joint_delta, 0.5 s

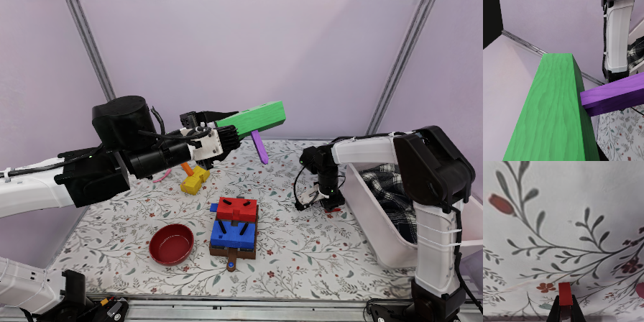R joints 27 118 80 -59 14 -69, 328 -278 22, 3 -26 -96, 99 10 0, 10. L joints -61 71 65 8 -4 61, 206 29 419, 53 -85 5, -38 -28 -88, 44. Camera -172 9 649, 77 2 -64, 2 -100 -1

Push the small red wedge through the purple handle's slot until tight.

R501471547426489509490 L522514448633512434456
